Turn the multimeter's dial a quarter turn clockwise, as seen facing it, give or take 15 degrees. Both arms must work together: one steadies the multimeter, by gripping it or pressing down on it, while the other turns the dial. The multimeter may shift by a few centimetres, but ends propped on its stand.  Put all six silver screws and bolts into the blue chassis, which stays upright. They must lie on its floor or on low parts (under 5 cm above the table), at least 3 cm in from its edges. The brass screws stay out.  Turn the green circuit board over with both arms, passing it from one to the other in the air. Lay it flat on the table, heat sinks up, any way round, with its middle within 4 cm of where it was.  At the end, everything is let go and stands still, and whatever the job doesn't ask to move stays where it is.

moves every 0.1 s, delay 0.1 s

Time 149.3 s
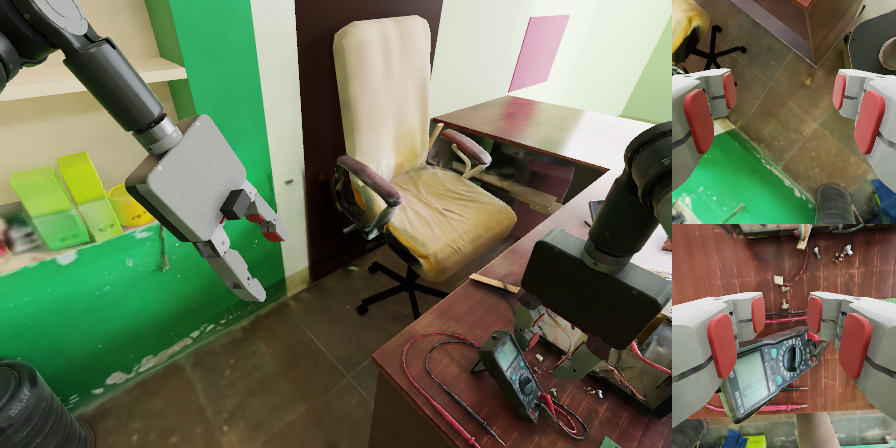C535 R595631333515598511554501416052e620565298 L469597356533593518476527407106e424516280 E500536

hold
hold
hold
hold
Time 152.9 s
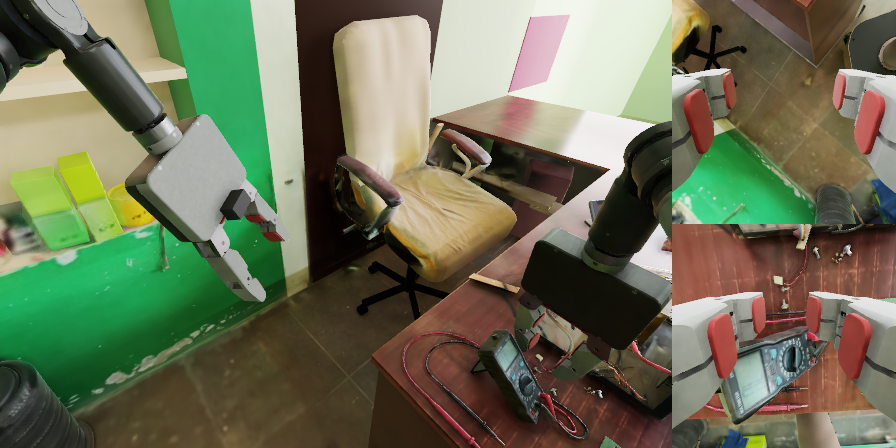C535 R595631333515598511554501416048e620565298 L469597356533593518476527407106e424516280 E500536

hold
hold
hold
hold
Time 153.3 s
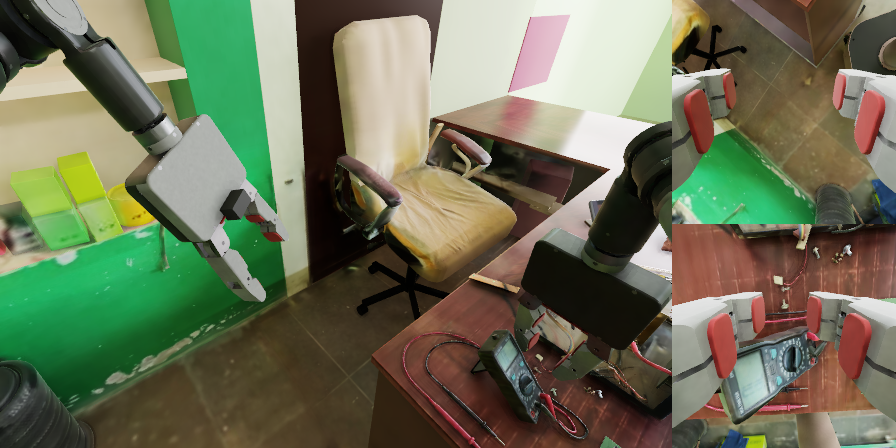C535 R595631333515598511554501416049e620565298 L469597356533593518476527407106e424516280 E500536

hold
hold
hold
hold
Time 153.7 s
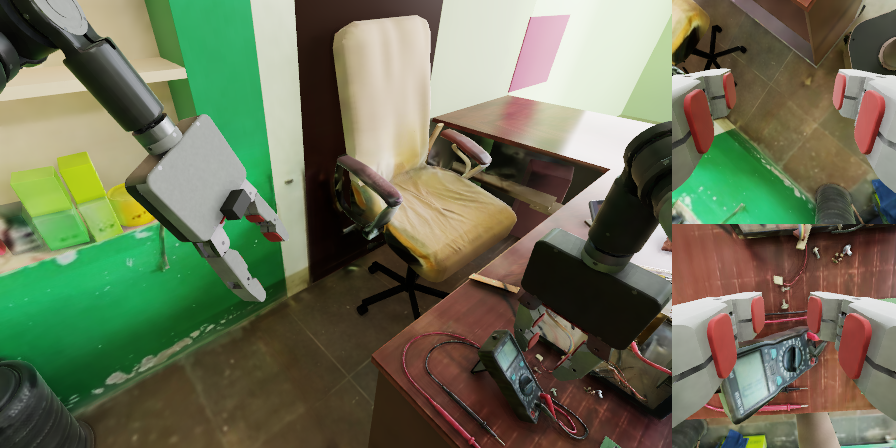C535 R595631333515598511554501416050e620565298 L469597356533593518476527407106e424516280 E500536

hold
R501506501500500500476
R501512502500500500473
R502514501
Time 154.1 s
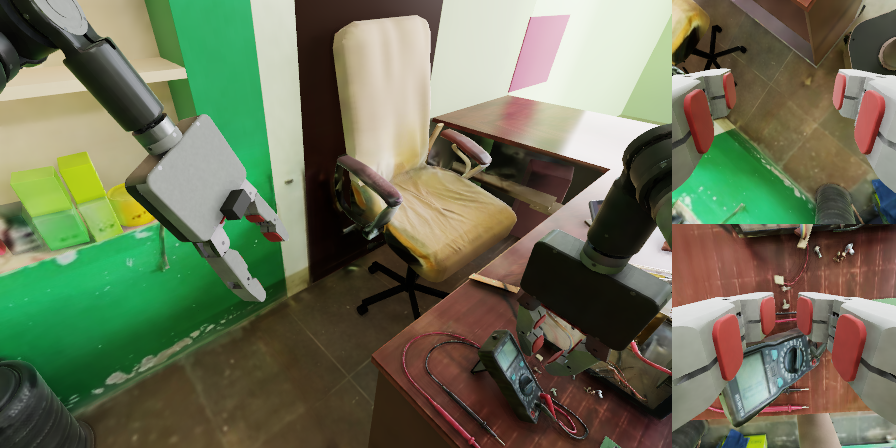C535 R595632333515598511554502416025e621566298 L469597356533593518476527407106e424516280 E500536

R503514501
R503514501500499500500
R502514501e499515498
R502514502e497516498
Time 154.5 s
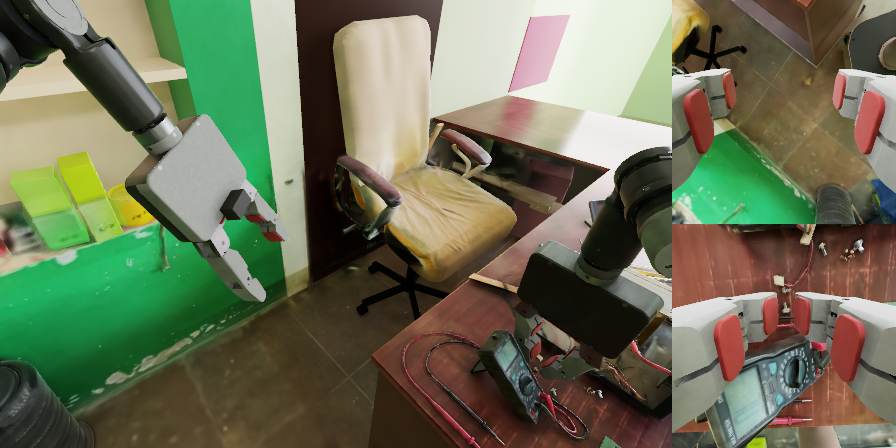C535 R596638334515598511554502416022e622570297 L469597356533593518476527407106e424516280 E500536

R501509500
R501508500
R502512502
R502512501
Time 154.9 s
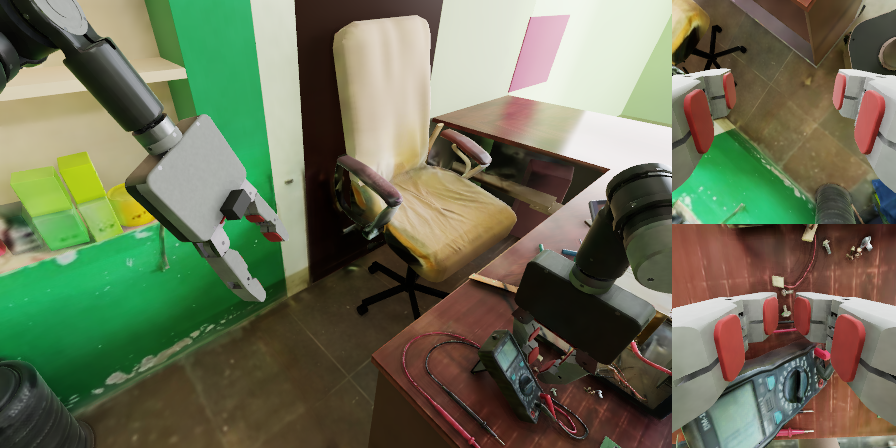C535 R596643335515598511554502416023e622575296 L469597356533593518476527407106e424516280 E500536

R502510500
R502510501
R502508501e496510498
R501505500e495510499
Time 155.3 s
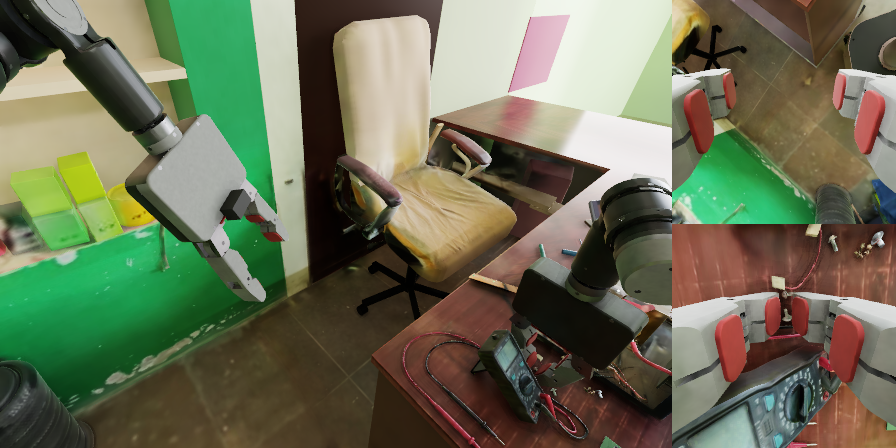C535 R597647335515598511554502416022e623578295 L469597356533593518476527407106e424516280 E500536

R499506499
R500506500
R501504500500499500488
R500503500500500500490
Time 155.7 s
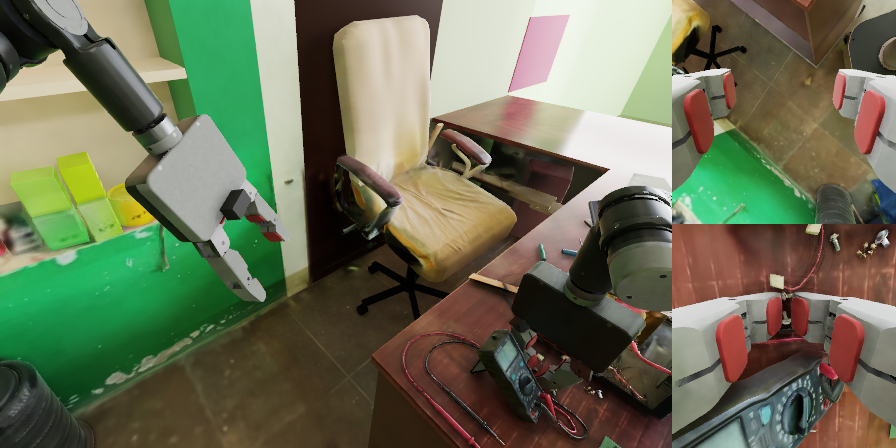C535 R597649336515598512555502416016e623580294 L469597356533593518476527407106e424516280 E500536

R500503500
R500503500500500500508
R500502500
R500502500e495506500
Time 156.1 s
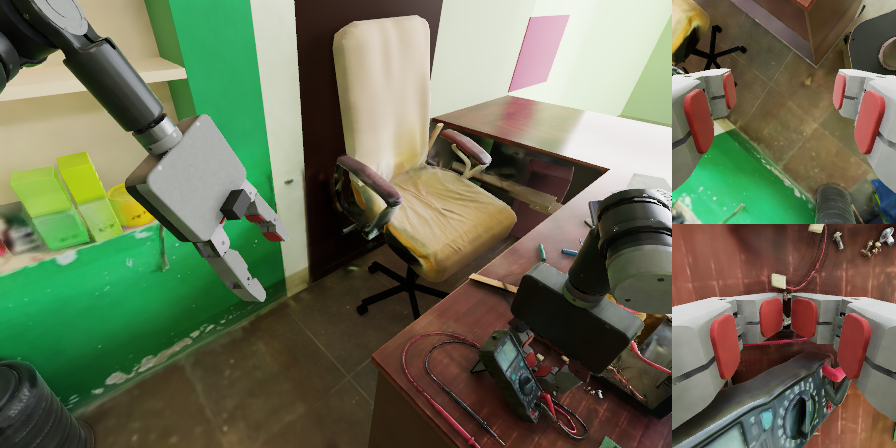C535 R597650336515598512555502416008e623581294 L469597356533593518476527407106e424516280 E500536

R500497499500500500506e494503501
R499491499
R499480500
R497471499500500500506
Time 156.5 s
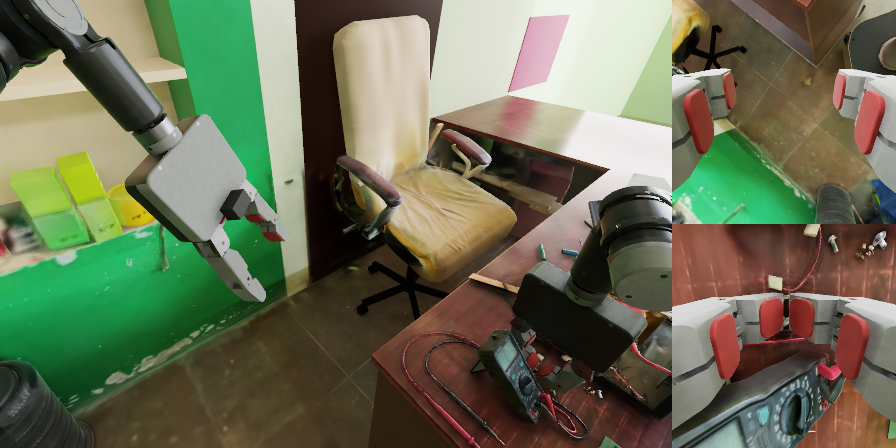C535 R598647335515598512555501416007e621580295 L469597356533593518476527407106e424516280 E500536

R495469499500500500505
R495469499
R501482499502508501500
R508495500504516501500
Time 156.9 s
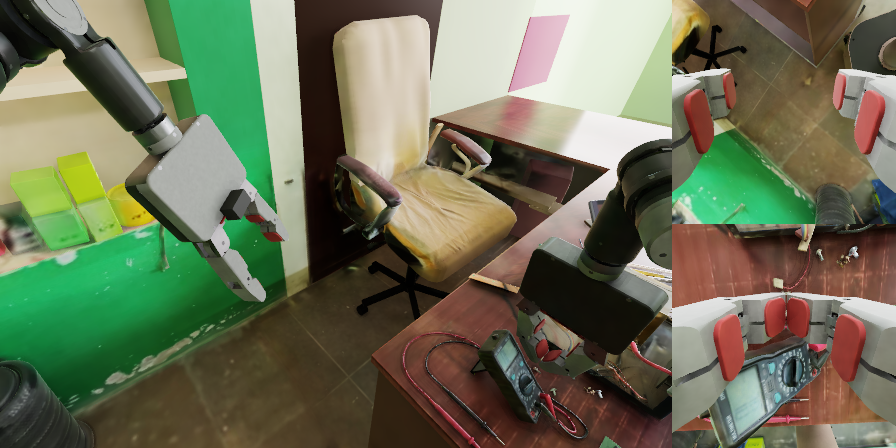C535 R596635334515598511552502415008e618574298 L469597356533593518476527407106e424516280 E500536

R511499499504517501500
R511499499504517502500
R511499499504517502500
R511499498504517501500
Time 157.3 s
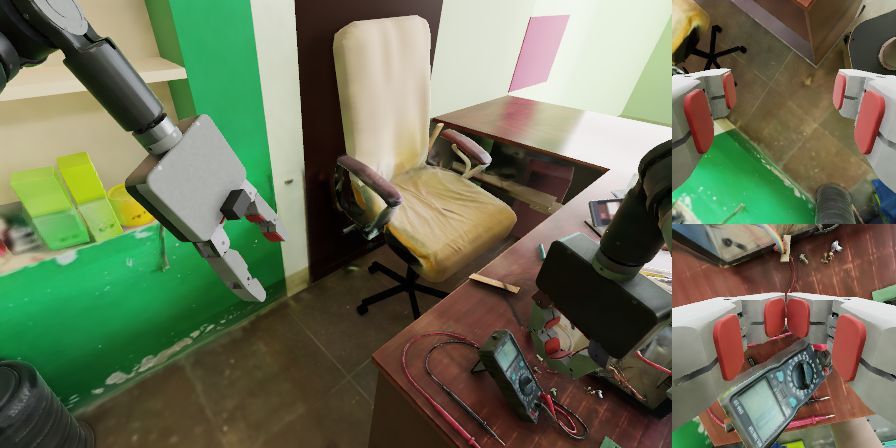C535 R600634334516598513528508404008e619575297 L469597356533593518476527407106e424516280 E500536

R511500499504518502500e510499497
R510500499504517502500e513497497
R508499499502509500500
R506499499502508501500
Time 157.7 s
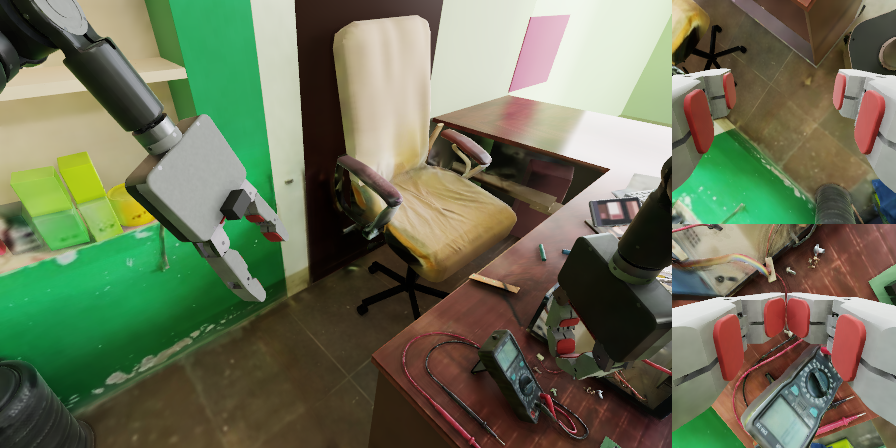C535 R605633333516598515503514401008e622575296 L469597356533593518476527407106e424516280 E500536

R508499499503513501500
R507500500502511501500
R505500500502509501500e510494498
R506500499502510501500e512493497
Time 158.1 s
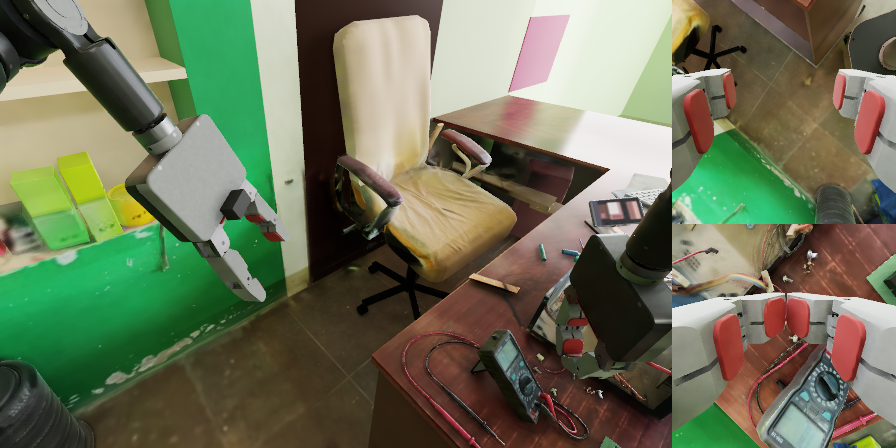C535 R607633333517597515488517402008e623576295 L469597356533593518476527407106e424516280 E500536

R508499499502510501500
R505500500502508500500
R504501500501506500500
R504501499501505501500e509496497
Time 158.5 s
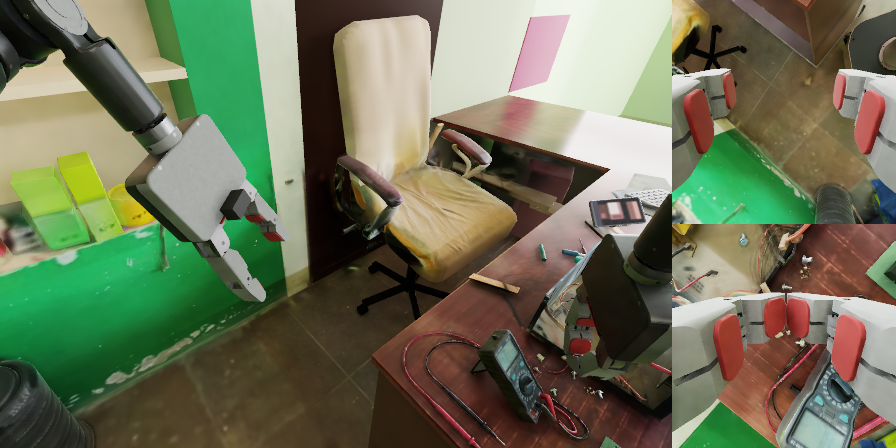C535 R610633333518597516475520405008e627574294 L469597356533593518476527407106e424516280 E500536

R505501499501505501500e511495497
R506501500501505500500
R504501500501504500500
R503501500501504500500
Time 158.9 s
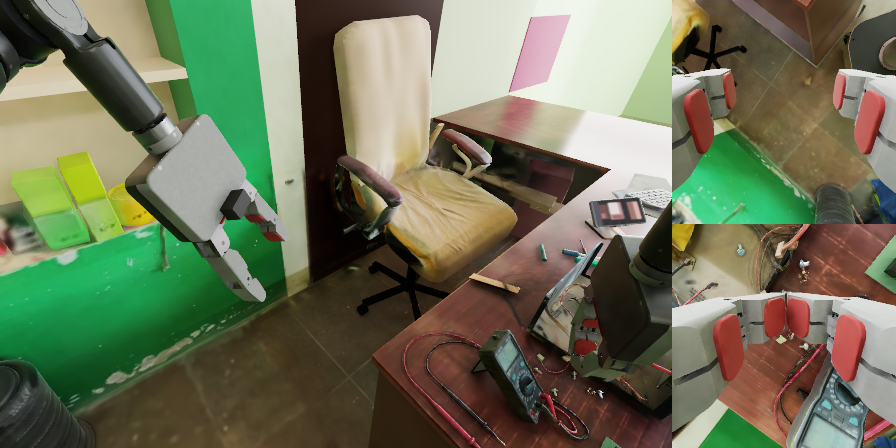C535 R612633333519597516467521408008e629574293 L469597356533593518476527407106e424516280 E500536

R503501500501504500500
R502501499501503500500e507496498
R502501499e507495498
R506497500502509501500
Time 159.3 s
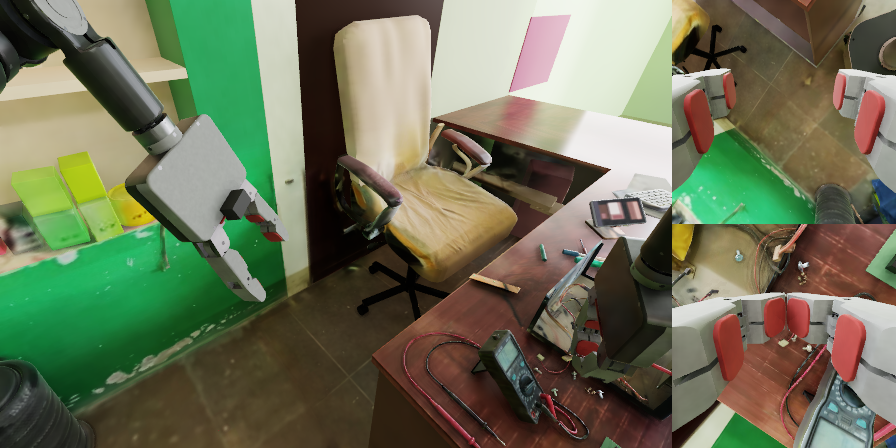C535 R613633333519597516462522410008e630573293 L469597356533593518476527407106e424516280 E500536

R507495499503516502500
R504497500502509501500
hold
hold
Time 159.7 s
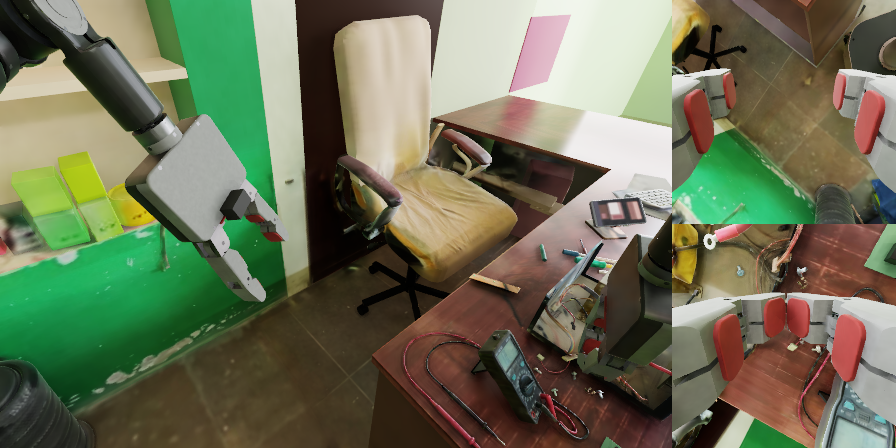C535 R615632332520597516450524417008e631573293 L469597356533593518476527407106e424516280 E500536

hold
R497501500498492500540
R493500501497484501540
R492499502497483501517
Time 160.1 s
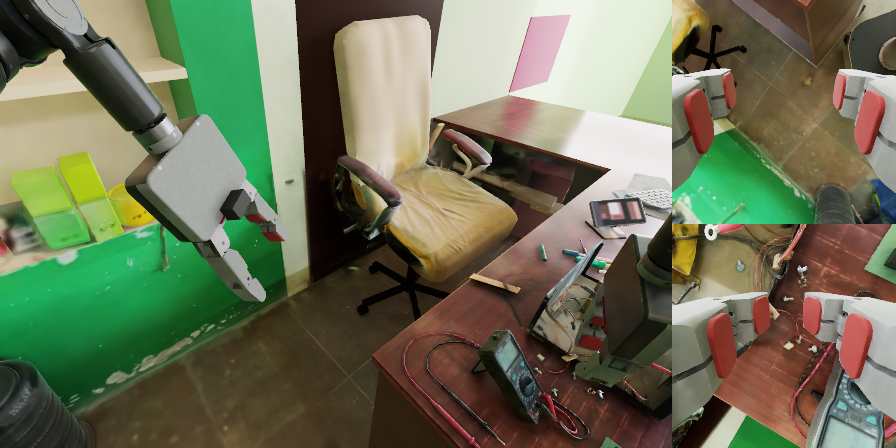C535 R614632332519597516458523412042e631572293 L469597356533593518476527407106e424516280 E500536

R492500502496482501500
R491500502496482501500
R492500502497483501500
R492500502496482501500
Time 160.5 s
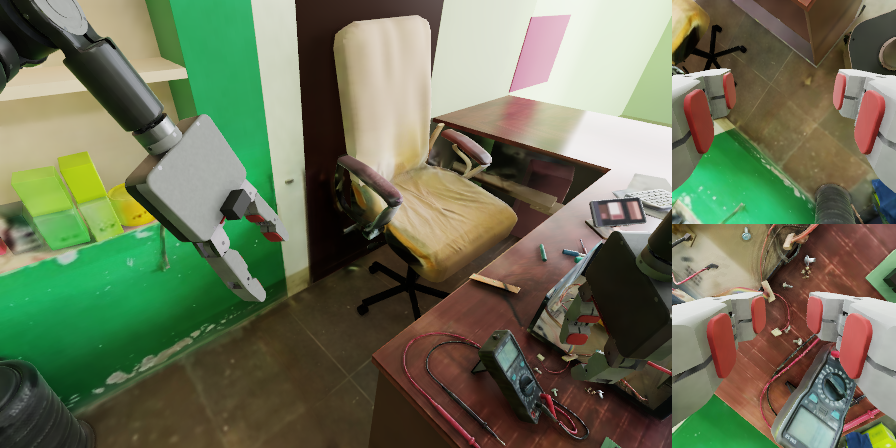C535 R610632333513598515484517403050e632570292 L469597356533593518476527407106e424516280 E500536

R492500502496482501500
R492499502496483502500
R492499502496483501500
R495500501499490500500
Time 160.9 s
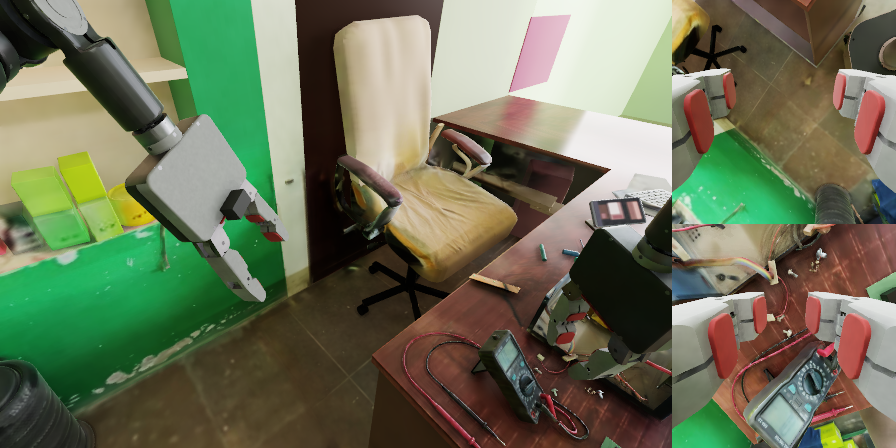C535 R607632334507599511512510401049e633568293 L469597356533593518476527407106e424516280 E500536

R495500501499491501500
R494500501497487501500
R495500501497490501500
R495500501498490501500
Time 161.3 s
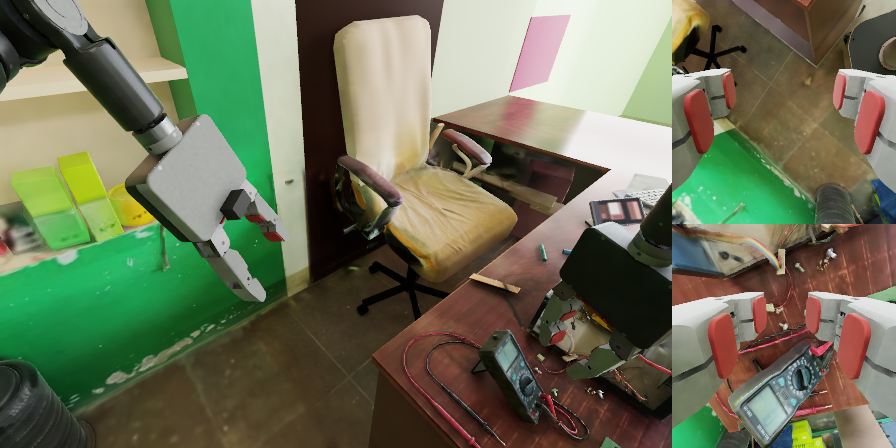C535 R604632334505599509528507404048e632567293 L469597356533593518476527407106e424516280 E500536

R495500501498489501500
R495500501498490500500
R497500501499493500500
R497501501499494501500
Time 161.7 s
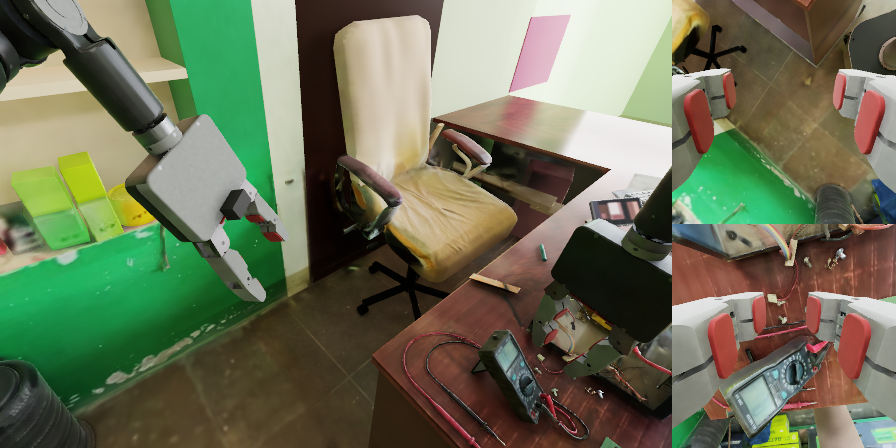C535 R602631335502600507542505410048e631566294 L469597356533593518476527407106e424516280 E500536

R497502501498494501505
R497502501499495500500
R497501501499495500500
R497501500499495500500
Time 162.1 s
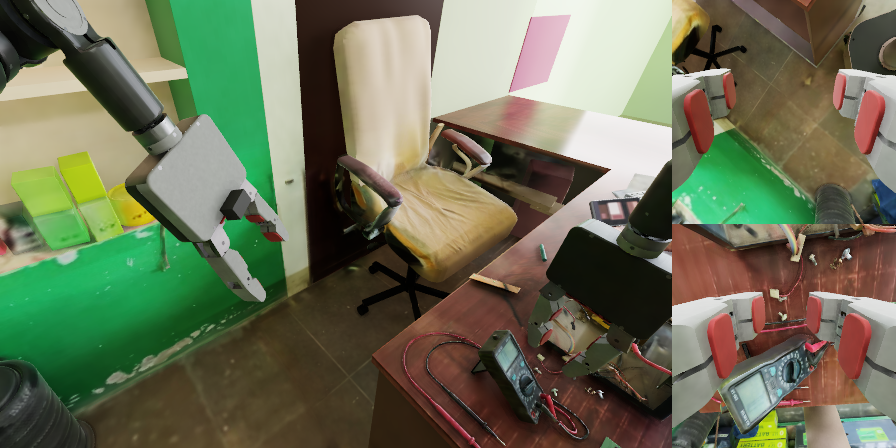C535 R601632335501600505550504413049e630565294 L469597356533593518476527407106e424516280 E500536

R497502500499496500500
R498502501499496500500
hold
R496498501498491501500
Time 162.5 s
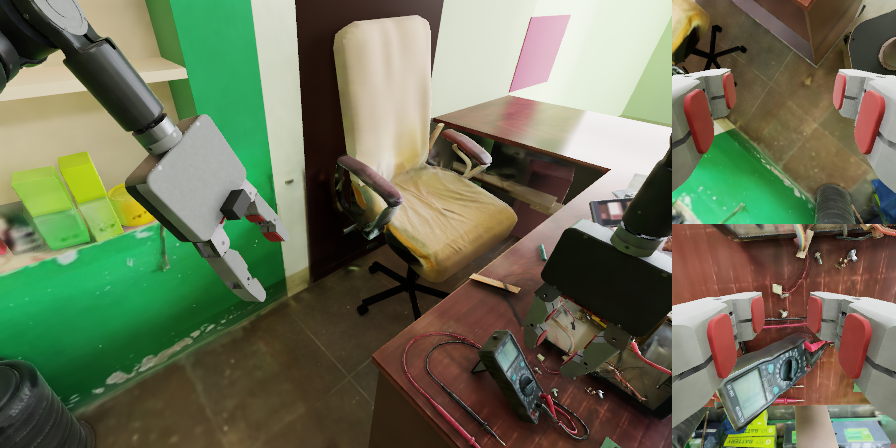C535 R600632335501600503555502417050e629564295 L469597356533593518476527407106e424516280 E500536

R493495501497483501500
R495496501498490501500
R498499501
hold
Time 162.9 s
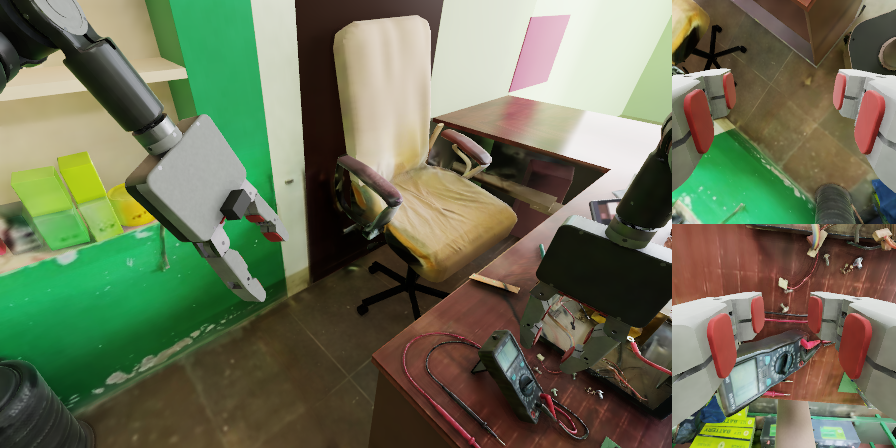C535 R598631336499600500567501426051e627562296 L469597356533593518476527407106e424516280 E500536

hold
R500501500500500500505
hold
hold
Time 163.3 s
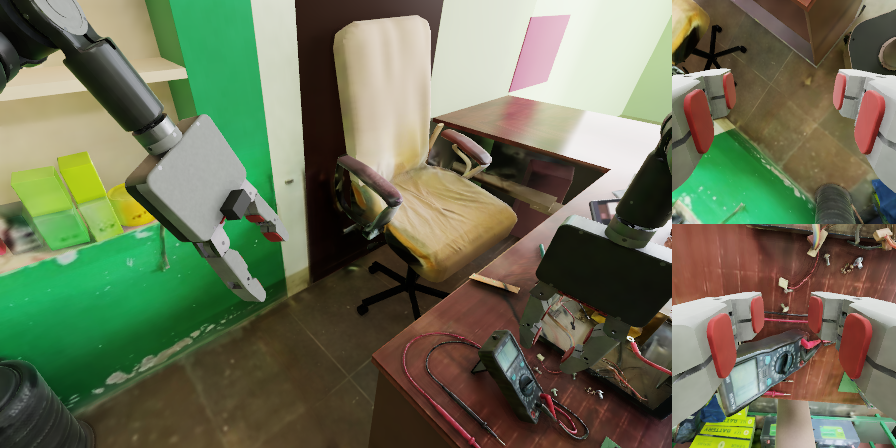C535 R598631336499600500567501426052e627562296 L469597356533593518476527407106e424516280 E500536

hold
hold
hold
hold
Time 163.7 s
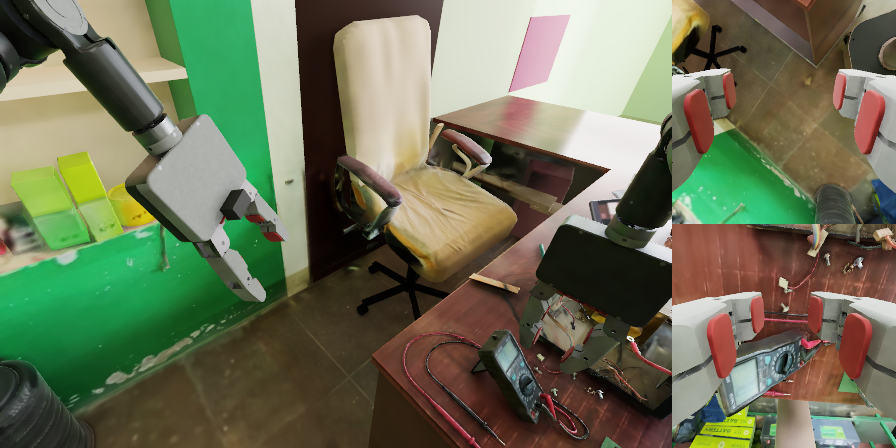C535 R598631336499600500567501426053e627562296 L469597356533593518476527407106e424516280 E500536

hold
hold
hold
hold
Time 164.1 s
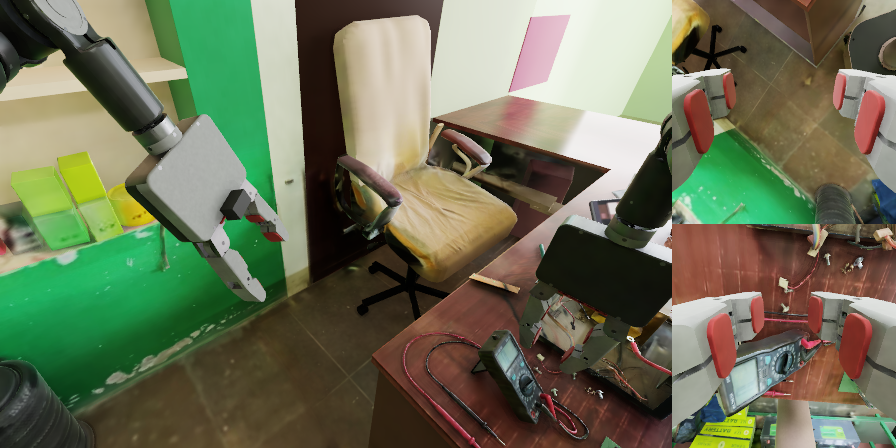C535 R598631336499600500567501426053e627562296 L469597356533593518476527407106e424516280 E500536

hold
hold
hold
hold
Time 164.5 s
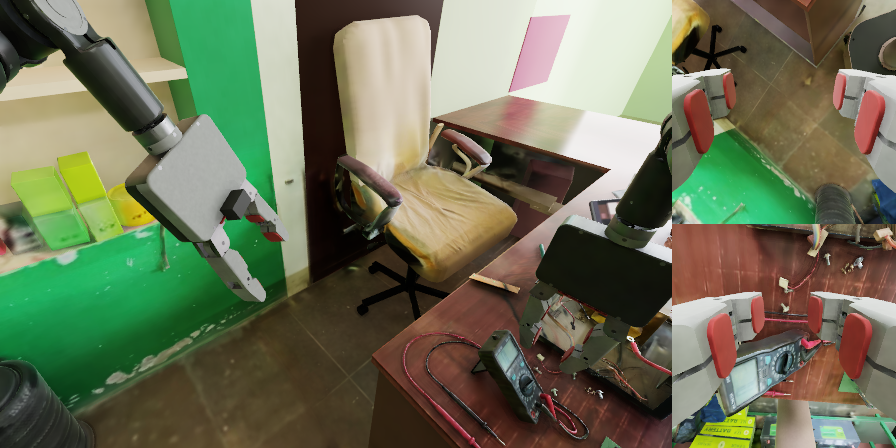C535 R598631336499600500567501426053e627562296 L469597356533593518476527407106e424516280 E500536

hold
hold
R500500500500500500505
hold
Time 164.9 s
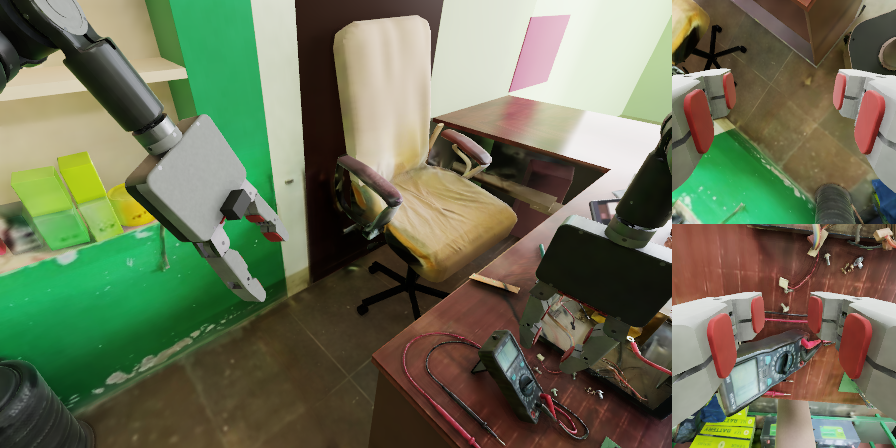C535 R598631336499600500567501426053e627562296 L469597356533593518476527407106e424516280 E500536

hold
hold
R500500500500500500505
hold
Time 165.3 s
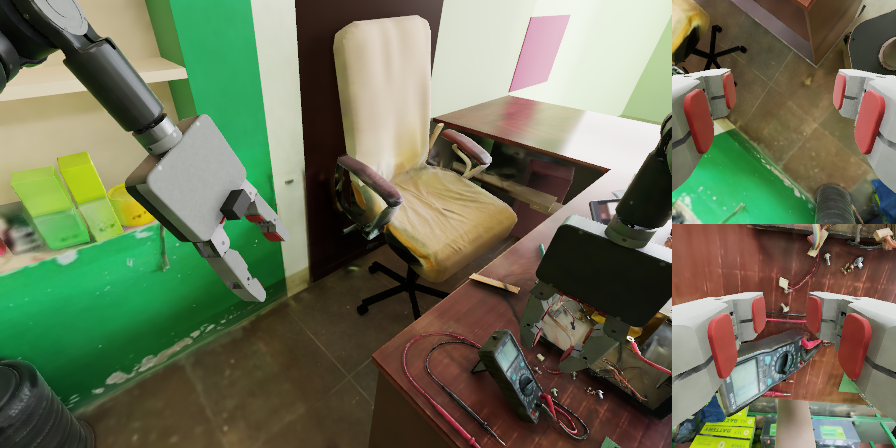C535 R598631336499600500567501426051e627562296 L469597356533593518476527407106e424516280 E500536

hold
hold
hold
hold
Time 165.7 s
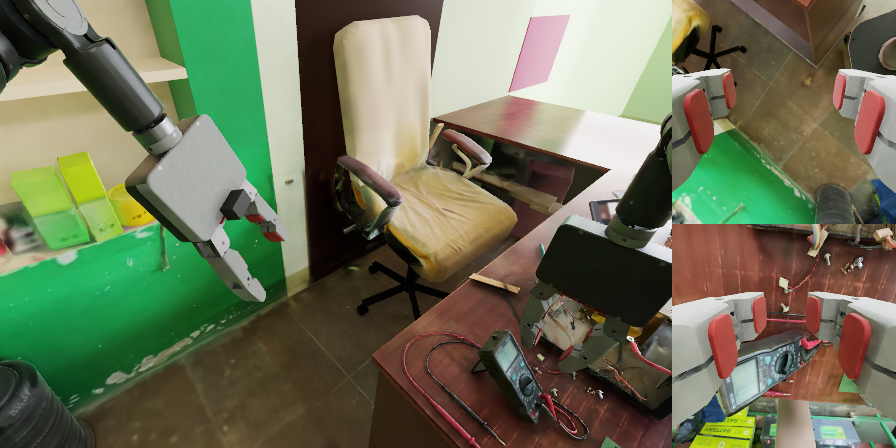C535 R598631336499600500567501426051e627562296 L469597356533593518476527407106e424516280 E500536

hold
hold
hold
R500500500500500500505
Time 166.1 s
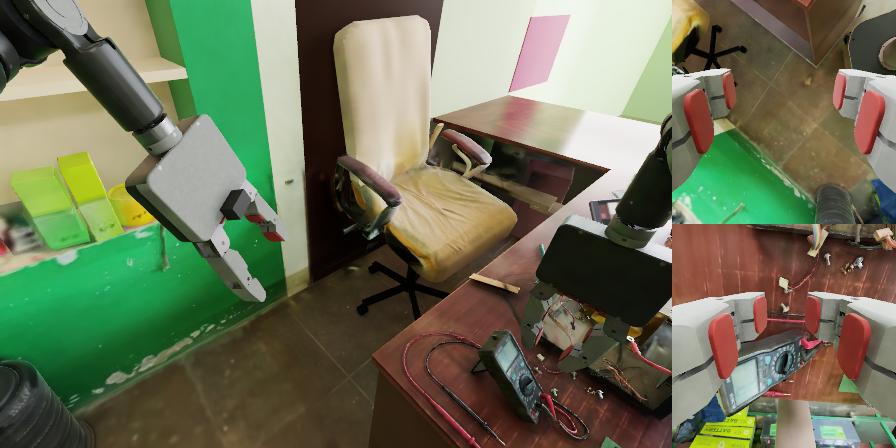C535 R598631336499600500567501426049e627562296 L469597356533593518476527407106e424516280 E500536

hold
hold
hold
R500501500500500500505
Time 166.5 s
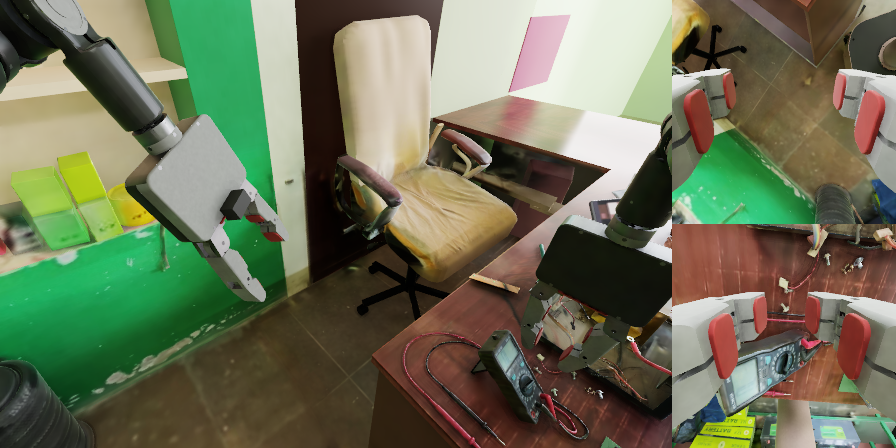C535 R598631336499600500567501426049e627562296 L469597356533593518476527407106e424516280 E500536

hold
hold
hold
hold
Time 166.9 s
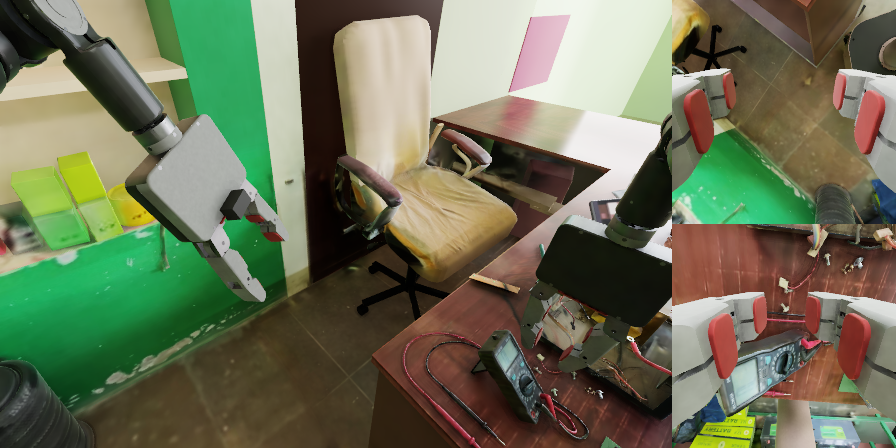C535 R598631336499600500567501426048e627562296 L469597356533593518476527407106e424516280 E500536

hold
hold
hold
hold
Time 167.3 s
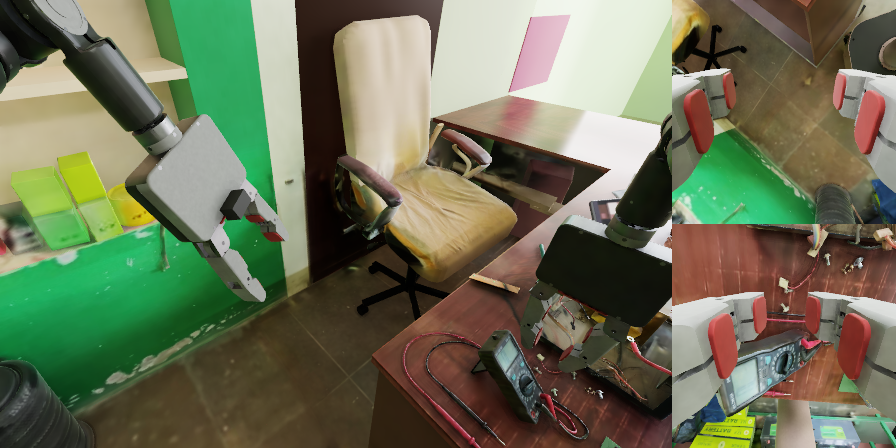C535 R598631336499600500567501426048e627562296 L469597356533593518476527407106e424516280 E500536

hold
hold
hold
hold
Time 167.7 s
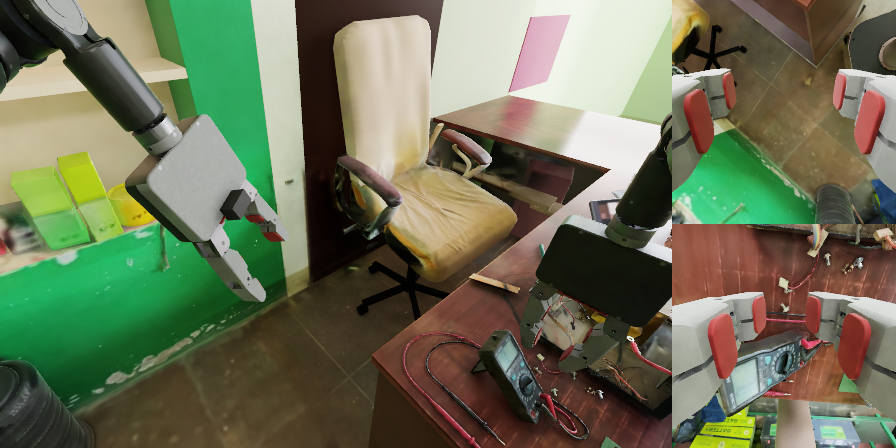C535 R598631336499600500567501426048e627562296 L469597356533593518476527407106e424516280 E500536

R500500500500500500505
hold
hold
hold
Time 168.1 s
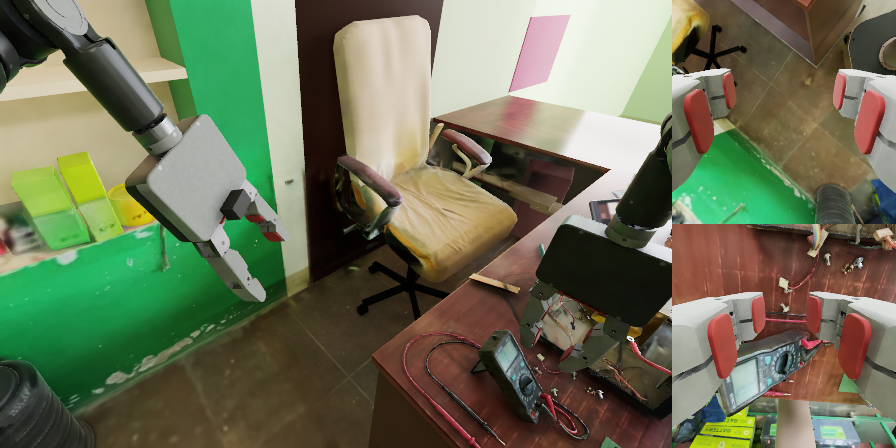C535 R598631336499600500567501426049e627562296 L469597356533593518476527407106e424516280 E500536

hold
hold
hold
hold
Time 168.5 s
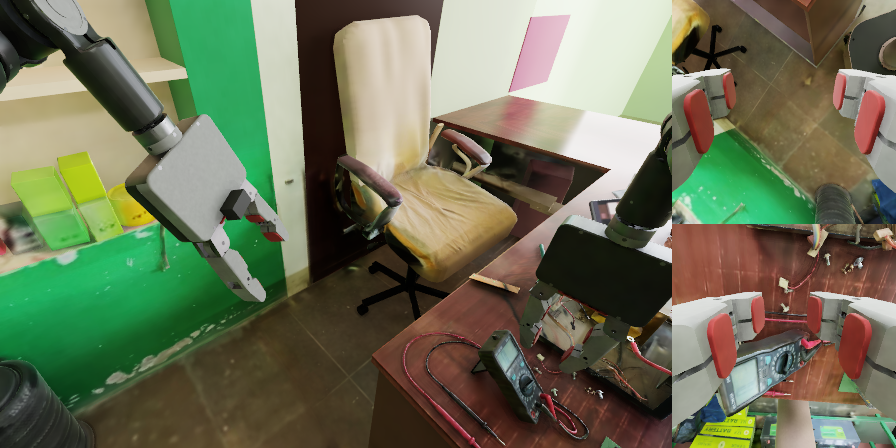C535 R598631336499600500567501426050e627562296 L469597356533593518476527407106e424516280 E500536

hold
hold
hold
hold
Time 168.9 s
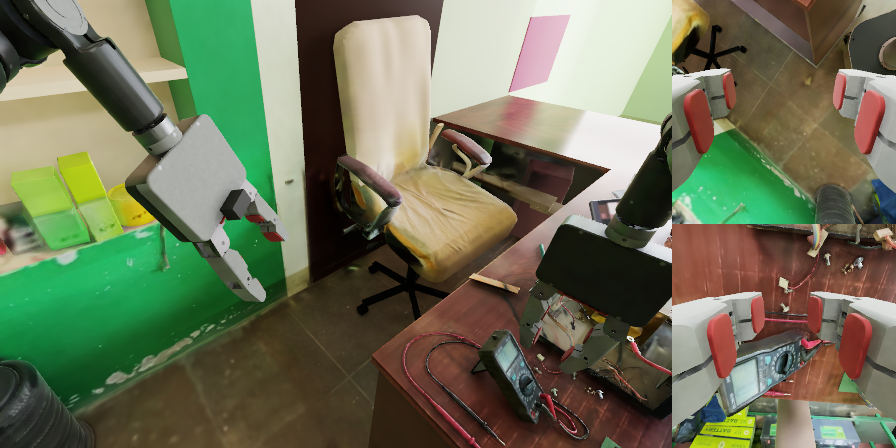C535 R598631336499600500567501426051e627562296 L469597356533593518476527407106e424516280 E500536

hold
R500500500500500500505
hold
hold
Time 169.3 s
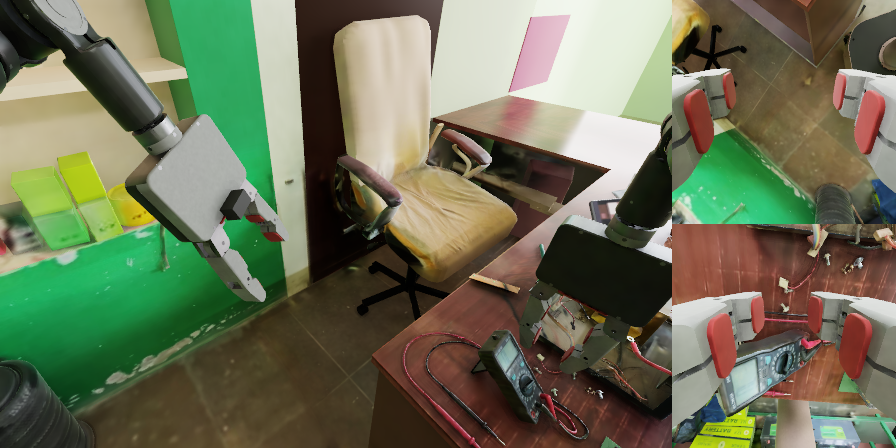C535 R598631336499600500567501426052e627562296 L469597356533593518476527407106e424516280 E500536

hold
R500501500500500500505
hold
hold
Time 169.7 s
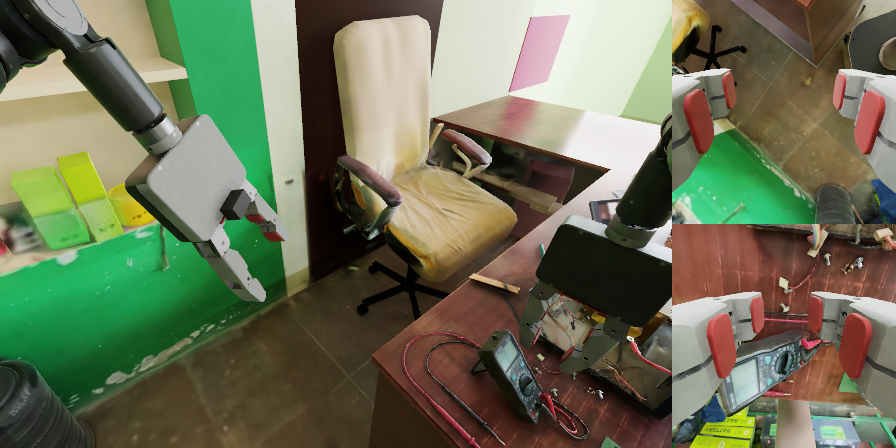C535 R598631336499600500567501426052e627562296 L469597356533593518476527407106e424516280 E500536

hold
hold
hold
hold
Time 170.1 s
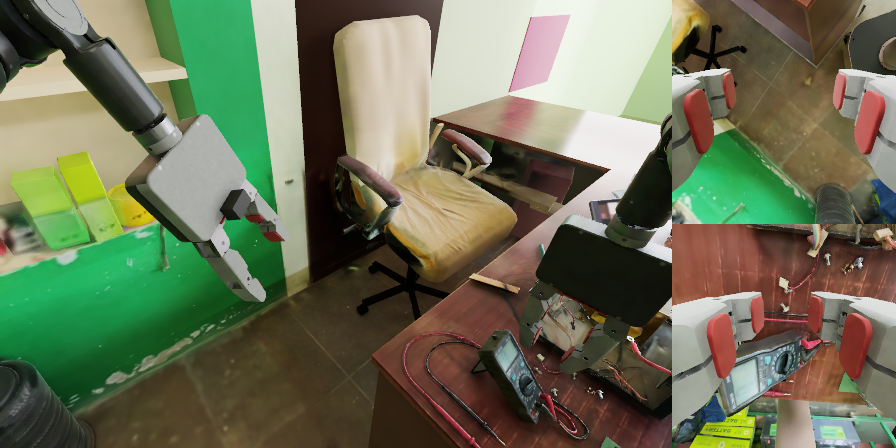C535 R598631336499600500567501426053e627562296 L469597356533593518476527407106e424516280 E500536

hold
hold
hold
hold
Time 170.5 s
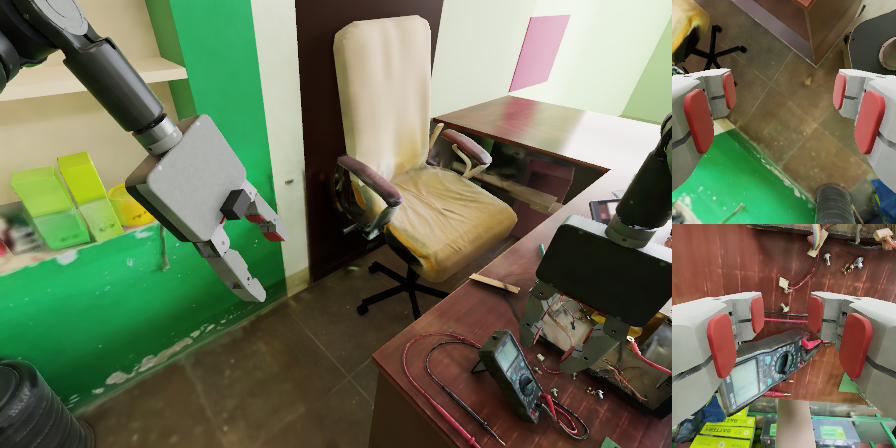C535 R598631336499600500567501426053e627562296 L469597356533593518476527407106e424516280 E500536

R500505500500503500480
R499510500500505500482
R499511499500505500506
R499510499500504500500
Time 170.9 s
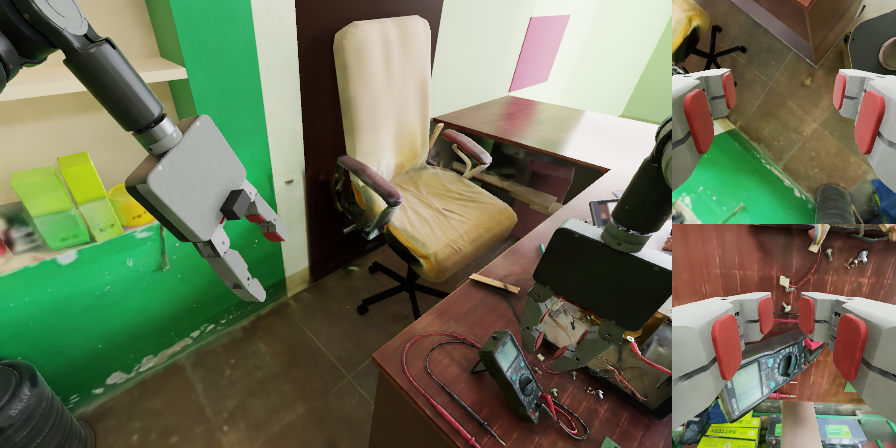C535 R597634336499600500564501423033e627564296 L469597356533593518476527407106e424516280 E500536

R500509499500504500500
R500508499500504500500
R499507499500503500506
R499507499
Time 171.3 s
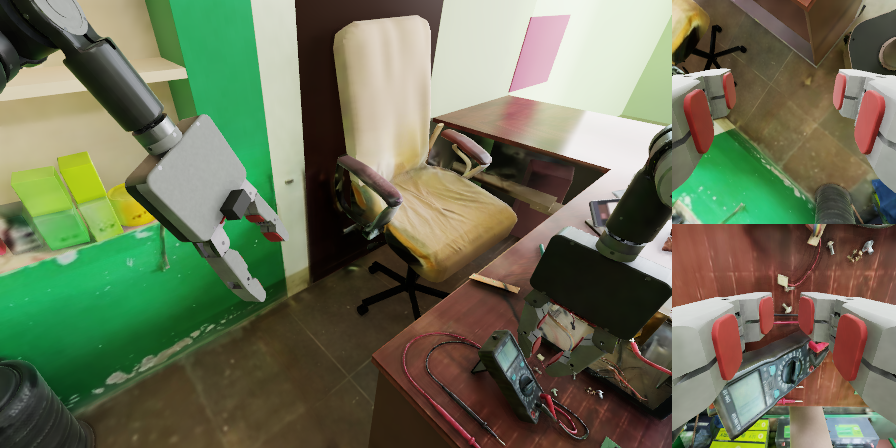C535 R597637335499600500559501419033e628567295 L469597356533593518476527407106e424516280 E500536

R500506500500500500495
R501505500
R500505500500500500505
R500505500
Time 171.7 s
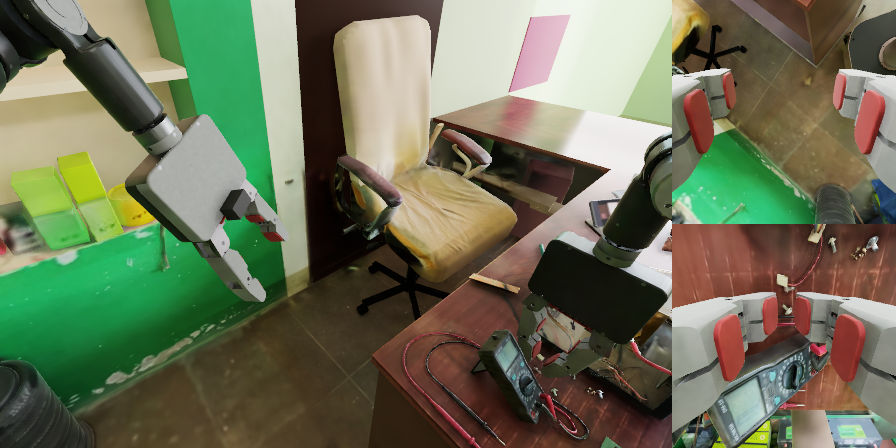C535 R597639335499600501558501419027e628568295 L469597356533593518476527407106e424516280 E500536

R501504500
R500504500
R500504499
R500503499500500500505
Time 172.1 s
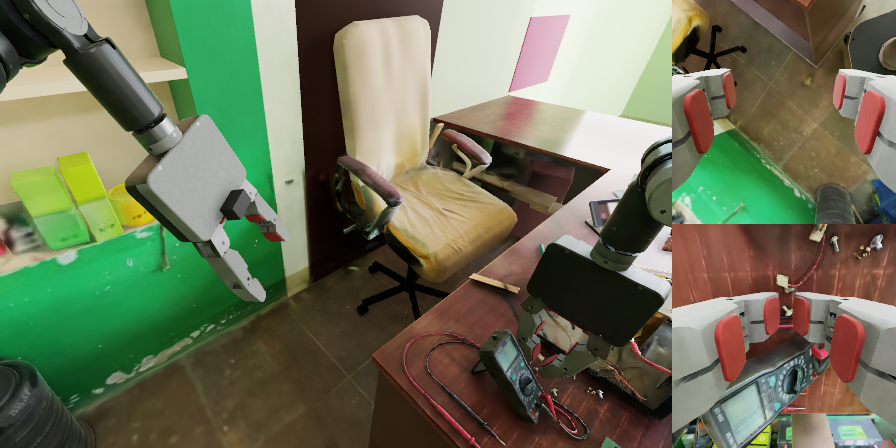C535 R597641335499600501559501419025e629569294 L469597356533593518476527407106e424516280 E500536

R500503500
R500503500
R500503500
R500503500
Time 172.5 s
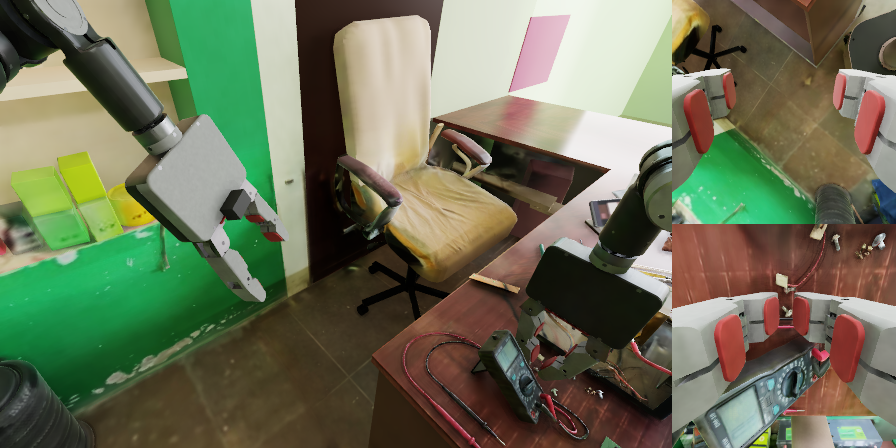C535 R597642335499600501559501419022e629570294 L469597356533593518476527407106e424516280 E500536

R500503500
R500503500
R500502500
R501503500
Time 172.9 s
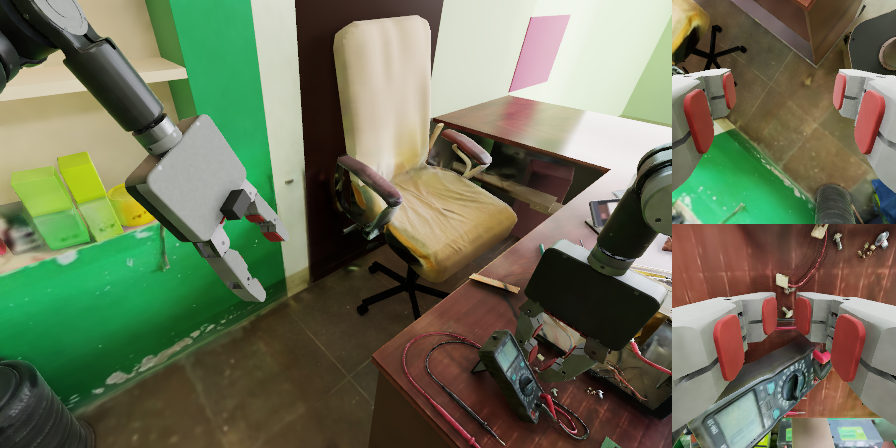C535 R596643335499600501559501419023e629571294 L469597356533593518476527407106e424516280 E500536

R500503500500500500505
hold
hold
hold
